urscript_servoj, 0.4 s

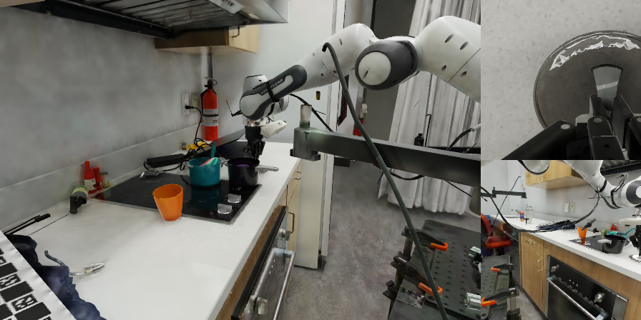R joints -1 56 -12 -63 5 123 -13, 781 -133 33, 6 -11 -99, -6 99 -11, 12. Camera 152 751 371, 60 -75 -28, -78 -62 0
servoj([-0.0091, 0.9838, -0.2179, -1.0998, 0.0843, 2.1484, -0.2275])
rq_move(221)

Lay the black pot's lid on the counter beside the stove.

servoj([-0.0332, 0.9974, -0.1930, -1.0937, 0.1138, 2.1814, -0.2499])
rq_move(151)
